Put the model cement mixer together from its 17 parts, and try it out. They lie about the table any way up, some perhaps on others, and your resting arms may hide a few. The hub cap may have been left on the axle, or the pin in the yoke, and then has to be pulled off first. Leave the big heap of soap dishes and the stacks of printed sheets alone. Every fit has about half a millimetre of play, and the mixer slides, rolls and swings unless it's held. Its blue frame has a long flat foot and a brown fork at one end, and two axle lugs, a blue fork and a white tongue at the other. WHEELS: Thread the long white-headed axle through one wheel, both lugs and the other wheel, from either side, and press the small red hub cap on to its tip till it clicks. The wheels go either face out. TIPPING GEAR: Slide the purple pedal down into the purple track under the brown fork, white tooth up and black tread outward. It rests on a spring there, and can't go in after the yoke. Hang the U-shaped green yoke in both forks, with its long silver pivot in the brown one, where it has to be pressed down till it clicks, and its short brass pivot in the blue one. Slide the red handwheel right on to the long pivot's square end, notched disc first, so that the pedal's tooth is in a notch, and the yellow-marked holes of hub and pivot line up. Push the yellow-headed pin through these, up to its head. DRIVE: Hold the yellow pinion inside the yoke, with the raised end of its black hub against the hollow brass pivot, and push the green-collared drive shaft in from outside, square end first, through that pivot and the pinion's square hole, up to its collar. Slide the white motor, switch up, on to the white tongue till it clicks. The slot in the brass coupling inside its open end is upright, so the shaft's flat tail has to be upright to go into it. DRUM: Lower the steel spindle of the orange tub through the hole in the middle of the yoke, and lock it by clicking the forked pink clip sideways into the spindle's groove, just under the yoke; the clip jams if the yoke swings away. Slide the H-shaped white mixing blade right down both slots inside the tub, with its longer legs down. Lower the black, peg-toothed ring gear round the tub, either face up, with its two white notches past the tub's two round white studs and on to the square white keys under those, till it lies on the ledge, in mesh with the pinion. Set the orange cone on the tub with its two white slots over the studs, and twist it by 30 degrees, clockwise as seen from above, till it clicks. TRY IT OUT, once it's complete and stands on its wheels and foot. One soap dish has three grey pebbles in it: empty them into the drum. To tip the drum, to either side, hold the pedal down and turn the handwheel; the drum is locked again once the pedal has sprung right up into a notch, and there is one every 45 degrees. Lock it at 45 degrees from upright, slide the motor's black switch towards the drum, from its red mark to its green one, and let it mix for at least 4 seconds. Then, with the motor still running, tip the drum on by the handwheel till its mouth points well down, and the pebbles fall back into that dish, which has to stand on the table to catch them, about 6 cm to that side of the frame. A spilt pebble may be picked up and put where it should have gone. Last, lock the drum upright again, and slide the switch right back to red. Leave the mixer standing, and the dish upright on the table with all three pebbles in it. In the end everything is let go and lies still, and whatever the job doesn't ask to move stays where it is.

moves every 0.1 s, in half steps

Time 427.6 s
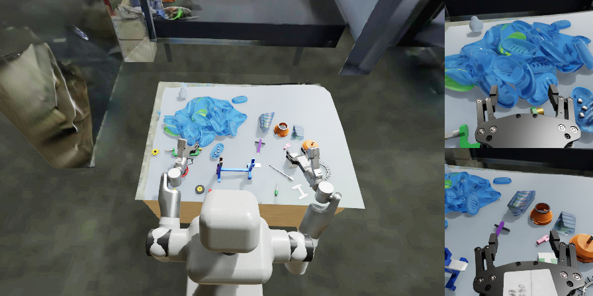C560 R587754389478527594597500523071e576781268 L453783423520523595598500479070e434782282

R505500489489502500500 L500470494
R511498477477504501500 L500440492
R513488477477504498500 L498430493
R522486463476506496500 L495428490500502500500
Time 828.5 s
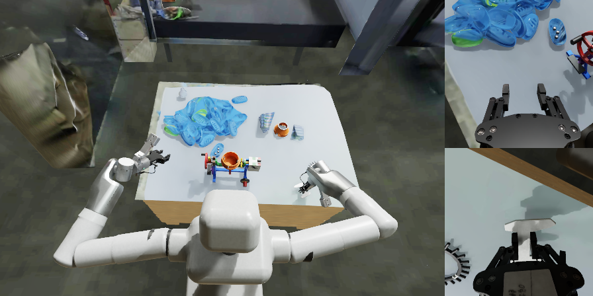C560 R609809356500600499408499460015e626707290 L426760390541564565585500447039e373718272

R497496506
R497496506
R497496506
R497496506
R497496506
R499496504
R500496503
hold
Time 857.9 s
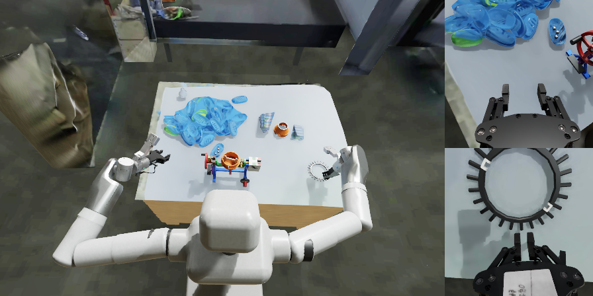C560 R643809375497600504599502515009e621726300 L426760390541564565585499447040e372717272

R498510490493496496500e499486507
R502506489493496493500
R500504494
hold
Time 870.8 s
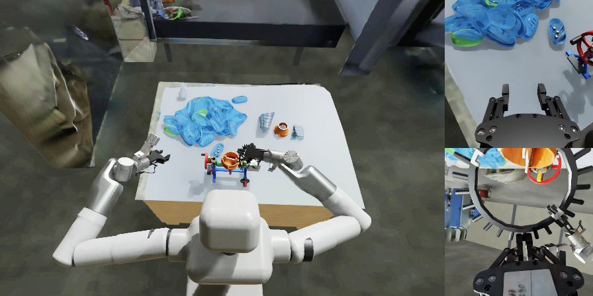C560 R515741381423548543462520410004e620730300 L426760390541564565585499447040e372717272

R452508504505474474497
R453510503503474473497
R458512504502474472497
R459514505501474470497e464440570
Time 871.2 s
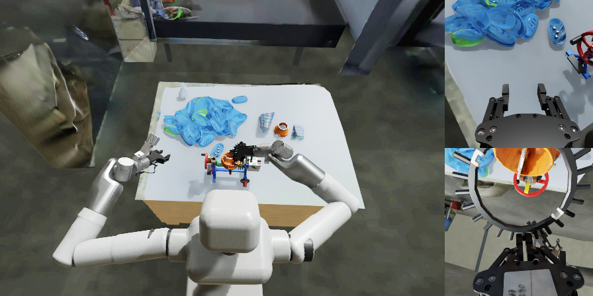C560 R507744381427562529485527405004e612726314 L426760390541564565585499447040e372717272

R462516505502476469497e462428566
R468518505502478466497
R469520504500478467497
R470524502498480468497
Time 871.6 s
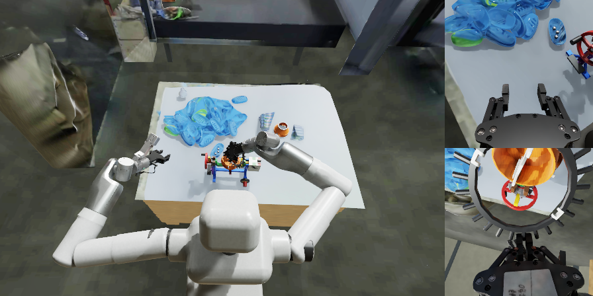C560 R500749382440578518507527404005e603714326 L426760390541564565585499447040e372717272

R472526504496480466497e439416547
R475530504496482463497e432408543
R486530509497484462497
R485534505496486463497
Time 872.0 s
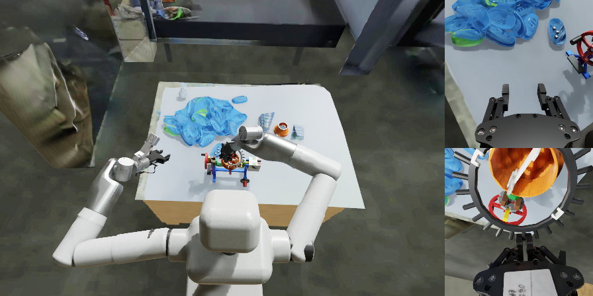C560 R496756382460591508525520405005e589700335 L426760390541564565585499447040e372717272

R486536503495490462497e410432528
R487536502493492463497e407430520
R496530507498494468497
R499526507496496475497
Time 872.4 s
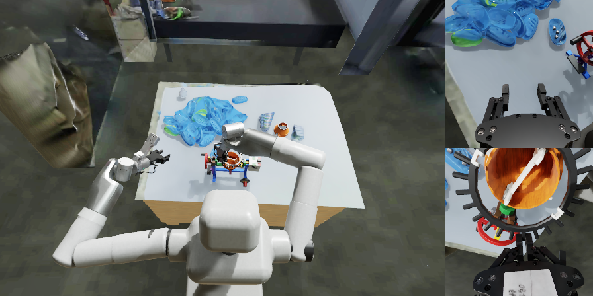C560 R494763381481598502534508406005e573690339 L426760390541564565585499447040e372717272

R499522504497498480497
R499516504498500484497e448464497
R499514501498500487497e452458493
R506510508501500487497
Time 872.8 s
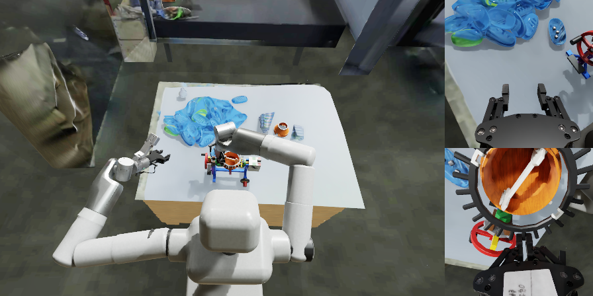C560 R493767381492600499535502406005e563685340 L426760390541564565585499447040e372717272

R503512506498500487497
R501512501497500489497
R499510501498500490497e459474491
R500506503e471474490
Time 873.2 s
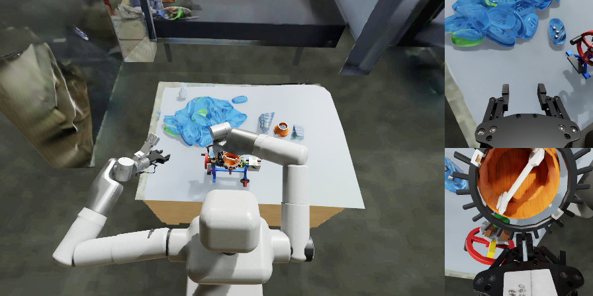C560 R493769381498600497535498407005e557683339 L426760390541564565585499447040e372717272

R505498510
R503498506
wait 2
R499500501
R497502500501500501497
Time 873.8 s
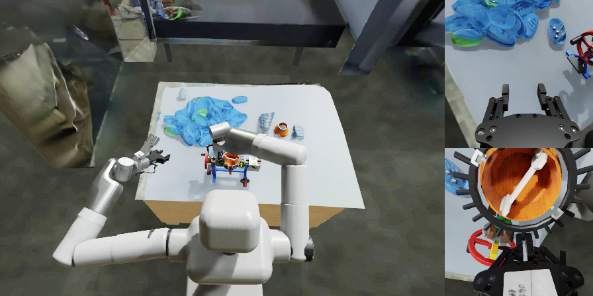C560 R494769382499600498535499406005e555681339 L426760390541564565585499447040e372717272

R497506500
R499510499e494488495
R500512500e491488495
R503510503
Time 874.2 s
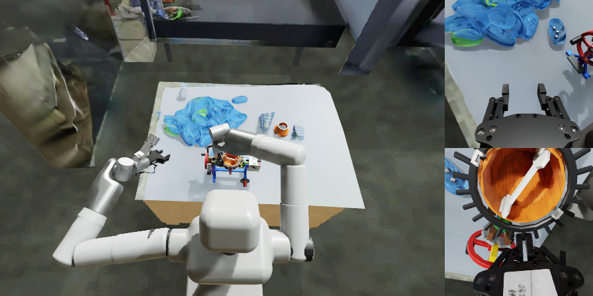C560 R493771382498600498535499406005e554680338 L426760390541564565585499447040e372717272

R501508501
R500510500
R501512499
R500514497
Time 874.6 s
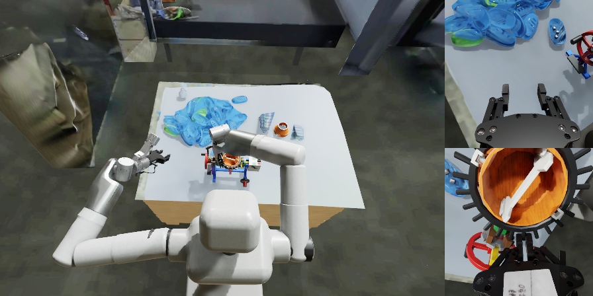C560 R493773381498600498535499406005e554681338 L426760390541564565585499447040e372717272

R500510500
R501506501
R501502501
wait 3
R500500503500504500497
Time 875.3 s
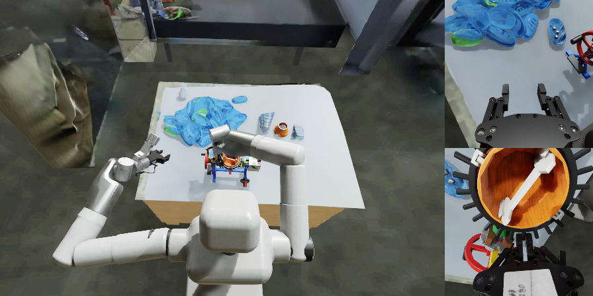C560 R493774382499600498535499406005e554682339 L426760390541564565585499447040e372717272

R499500507500510500497
R499504504500506500497
R499508501
R500508500
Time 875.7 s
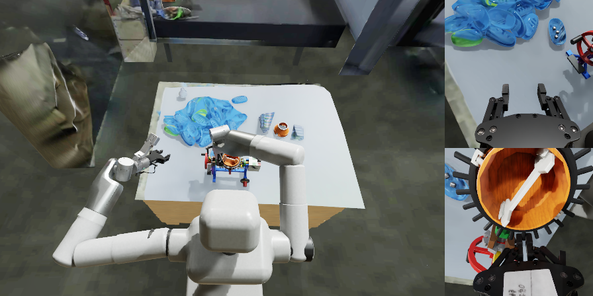C560 R493774382499600498532499405005e554682339 L426760390541564565585499447040e372717272

R500510500
R500510500
R499510499
R500506500
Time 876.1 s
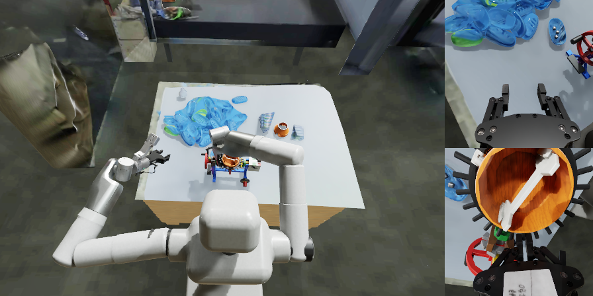C560 R493776382498600498532499405004e554683339 L426760390541564565585499447040e372717272

hold
hold
hold
R500500500500500500514
R500498500500500500506
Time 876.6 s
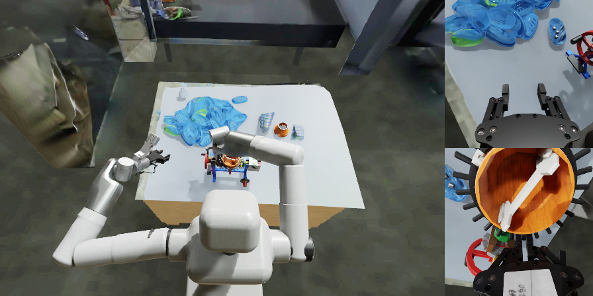C560 R493776382499600498532499405007e554683339 L426760390541564565585499447040e372717272

hold
hold
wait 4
R500472500
R501444501
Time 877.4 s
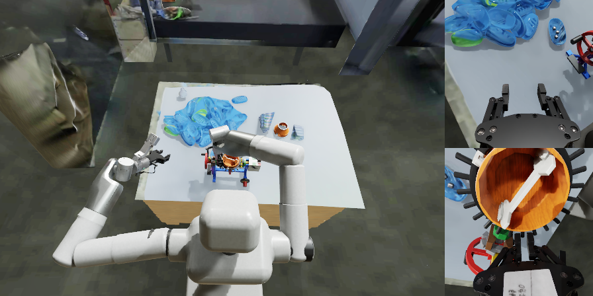C560 R493773382499600498532498405009e555682339 L426760390541564565585499447040e372717272

R504434504500500511500
R509442505501500520500
R521462504498500531500
R523478502497500538500
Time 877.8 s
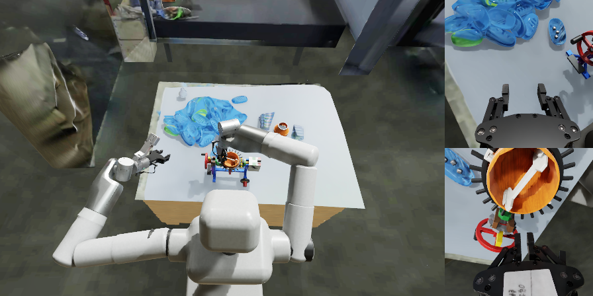C560 R495763383483598497533503406009e566679336 L426760390541564565585499447040e372717272

R531488502494504538500
R530492501494504538500e591520482
R531492502494506538500e586524479
R537494505493508537500
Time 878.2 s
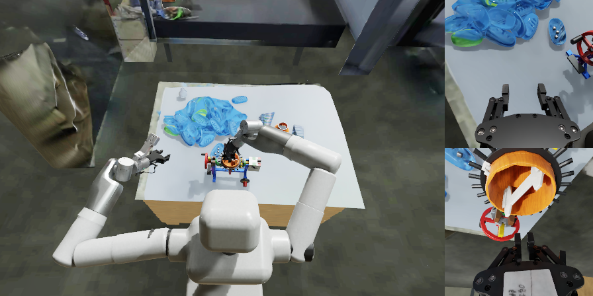C560 R501761383457590495529508405009e584683333 L426760390541564565585499447040e372717272

R536496506490512537540
R534496507490514537540
R536498509490514537540
R537498510488514536533
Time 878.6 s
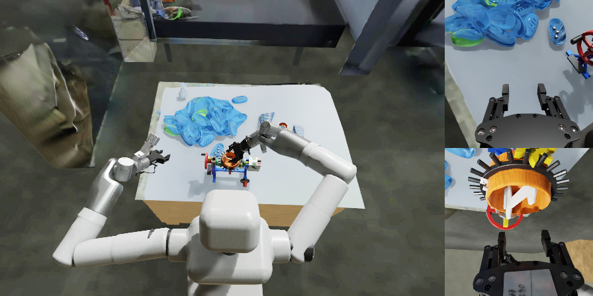C560 R507759385434575494519508402055e598692328 L426760390541564565585499447040e372717272

R539500512488516533521
R540500513488518533510
R540502513485520533500
R540504516484520532500
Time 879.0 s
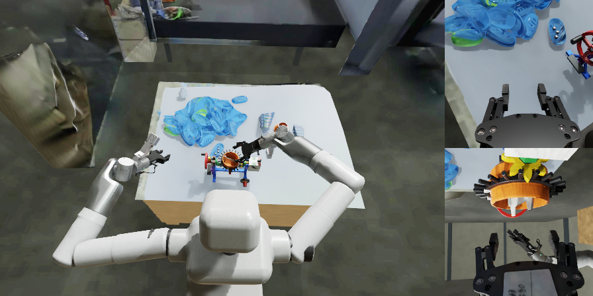C560 R515758387418557496505502400070e607700323 L426760390541564565585499447040e372717272

R542504517484520532500
R544504517482520530500
R544508517482522527500
R543508519482522527500
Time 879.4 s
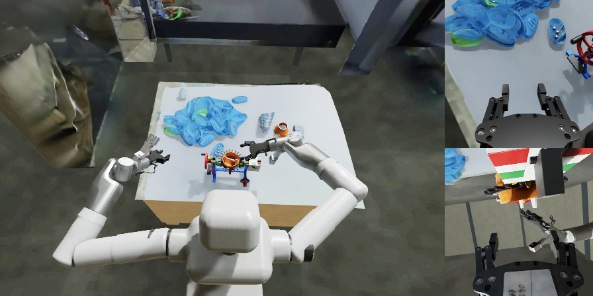C560 R522758390407538503492489401070e611707318 L426760390541564565585499447040e372717272

R546508518480520527500
R547510520478520526500
R546512521478522526500
R546512521478520526500
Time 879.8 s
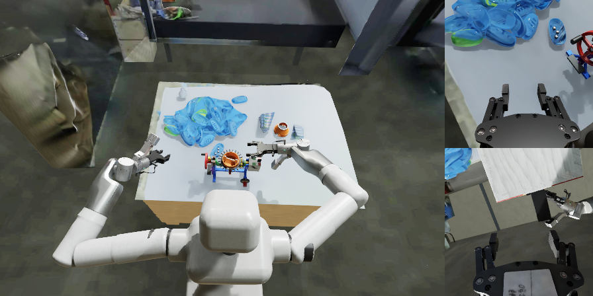C560 R531759394403520512482472406070e614714316 L426760390541564565585499447040e372717272

R547512520477520525500
R547514523475520523500
R547514520475518523500
R547516523475518523500
